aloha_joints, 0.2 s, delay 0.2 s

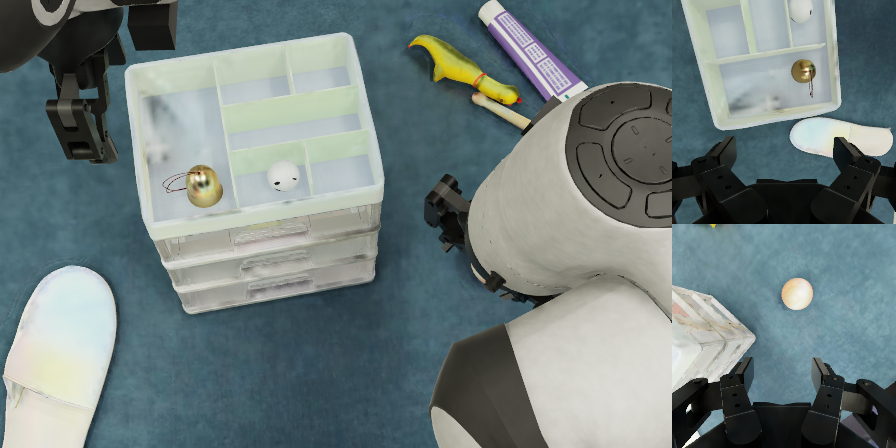R joints 19 -40 7 -170 0 144 22, 327 -113 230, 26 3 -96, -64 -74 -20, 53. L joints -2 -18 -7 -137 -1 121 38, 447 185 299, 2 1 -100, -100 1 -2, 85. Camera 61 18 858, 44 -2 -90, -4 -100 0
[-0.027, -0.311, -0.117, -2.389, -0.024, 2.103, 0.667, 1.00, 0.335, -0.706, 0.115, -2.968, -0.008, 2.517, 0.386, 0.62]

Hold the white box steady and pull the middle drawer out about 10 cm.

[-0.032, -0.104, -0.149, -2.219, -0.021, 2.120, 0.574, 0.84, 0.328, -0.482, 0.299, -3.005, -0.167, 2.859, 0.375, 0.52]
